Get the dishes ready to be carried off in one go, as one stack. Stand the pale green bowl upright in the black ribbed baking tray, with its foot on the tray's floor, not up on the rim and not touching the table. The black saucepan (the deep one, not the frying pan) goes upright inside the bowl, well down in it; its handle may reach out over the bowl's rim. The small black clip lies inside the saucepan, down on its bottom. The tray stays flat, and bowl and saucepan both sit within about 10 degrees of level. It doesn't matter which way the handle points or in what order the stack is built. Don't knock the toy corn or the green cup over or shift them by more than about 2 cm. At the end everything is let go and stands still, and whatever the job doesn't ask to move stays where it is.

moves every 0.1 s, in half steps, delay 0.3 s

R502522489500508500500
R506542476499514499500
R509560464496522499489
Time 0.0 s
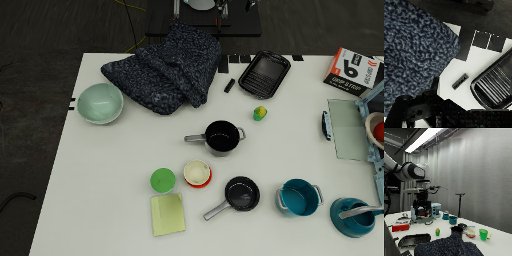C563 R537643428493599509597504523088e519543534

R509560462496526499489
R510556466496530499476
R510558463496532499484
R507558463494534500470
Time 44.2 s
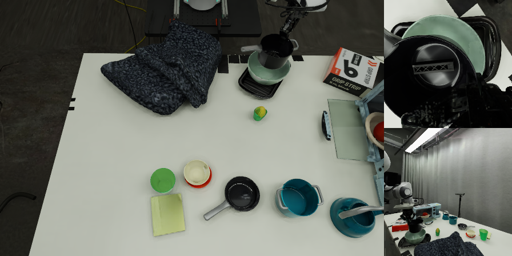C563 R589672428494600493562509578005e529547513

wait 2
R500520500
R497536500
R499556499
R497556497
R500542497
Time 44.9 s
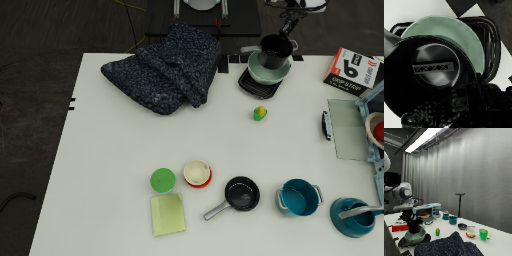C563 R589675428494600493562509578005e529547512

R500532497
R499526499
R499526499
R500520500
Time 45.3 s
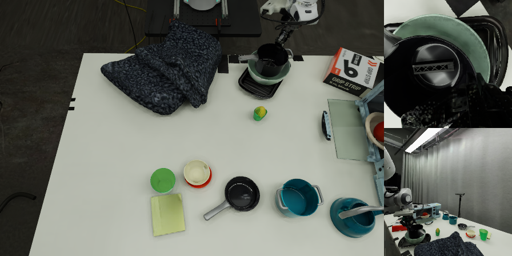C563 R588685428495600493562509578005e531550506

R501512499
R500512500
R499516499
R499512499
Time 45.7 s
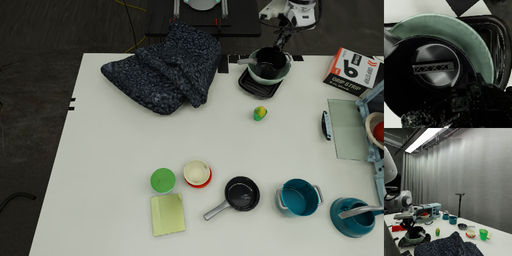C563 R588689428494600493562509578005e531551502

R500510497
R500510500
R500510500
R500504497
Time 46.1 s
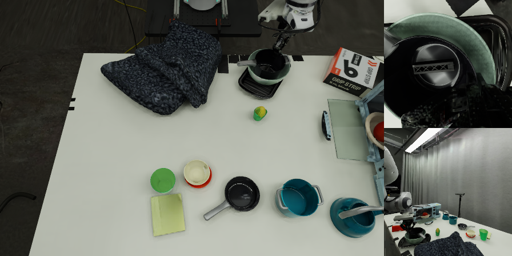C563 R588692428494600493562509578005e532552501

hold
hold
hold
hold
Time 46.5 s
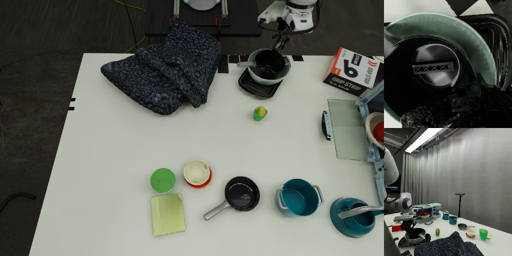C563 R589693428495600493562509578005e532553500

R499500501500500500514
R500500500500500500509
R500500500500500500508
hold
hold
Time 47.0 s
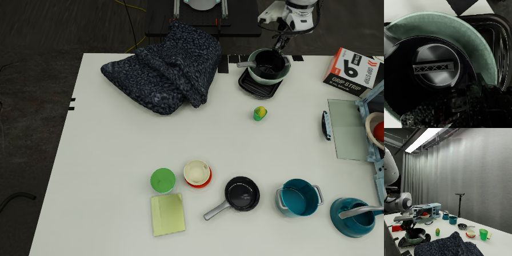C563 R588693428494600493562509578011e532553500

hold
hold
R500480503
R502462504
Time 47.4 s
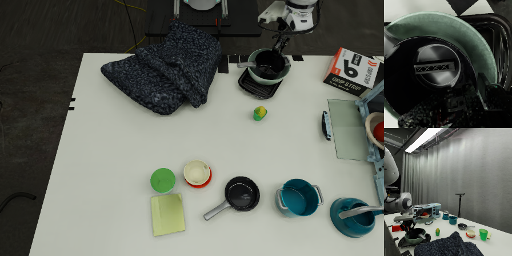C563 R588693428494600493562509578014e532552500

R503434508
R505422510
R505412510501500499540
R505410510503500500540
R505408510503500500540
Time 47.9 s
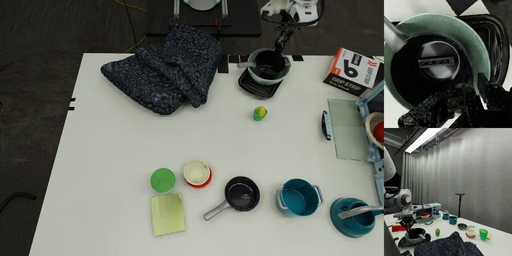C563 R589684428494600492562510578014e531550506

R506408508500500500540
R503448506500500500540
R502488504501500501540
R501512499501500499533
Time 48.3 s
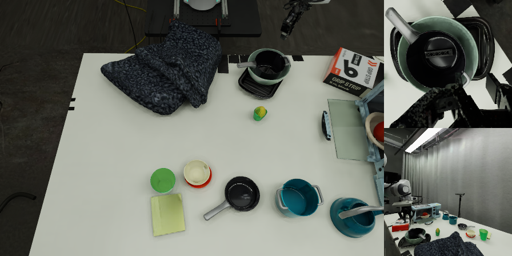C563 R590665430494600493562509578040e529546518

R503504494500500497524
R500498500500500500514
R500500503500500500505
hold
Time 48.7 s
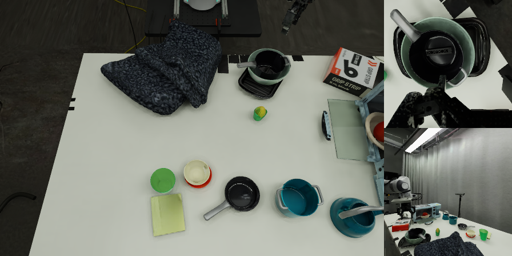C563 R590661430494600493562509578078e528545521

hold
hold
hold
hold
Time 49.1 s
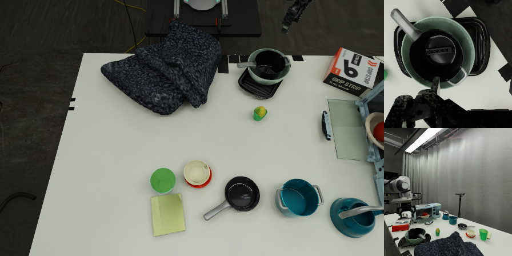C563 R590661430495600493562509578088e528545522

hold
hold
hold
hold
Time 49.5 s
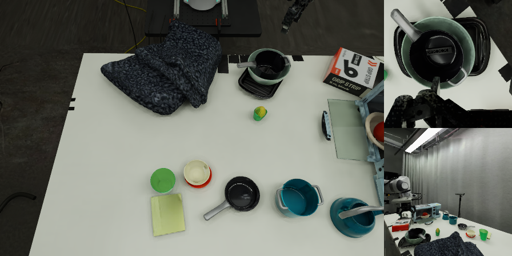C563 R590661430495600493562509578088e528545522

hold
hold
hold
hold
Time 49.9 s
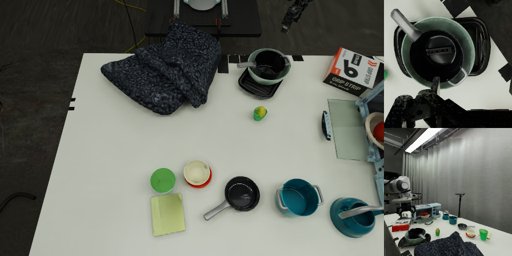C563 R590661430495600493562509578088e528545522

hold
hold
hold
hold
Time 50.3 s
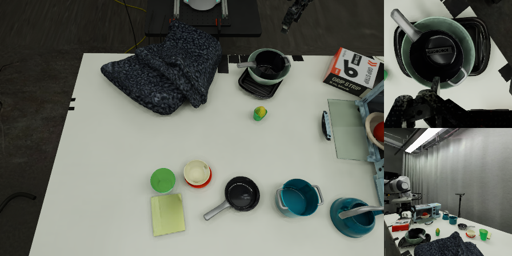C563 R590661430495600493562509578088e528545522

done
